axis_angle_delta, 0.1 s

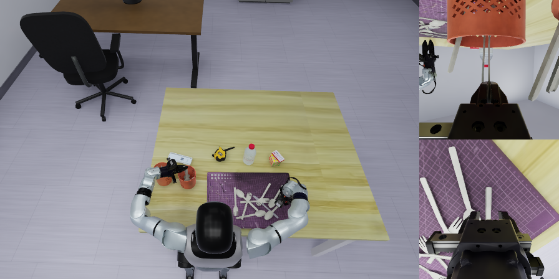R 267 -320 41, 0 0 -100, -68 -74 0, 29. L 348 170 163, 45 -84 -30, 88 47 0, 1. Camera -184 20 1184, 57 4 -82, 9 -100 1

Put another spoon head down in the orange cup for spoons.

right position: 0.0 0.0 -0.9; gripper: 3.0
left position: 0.0 0.2 -0.2; rotation: 0.52 0.82 0.24 0.5; gripper: 0.0
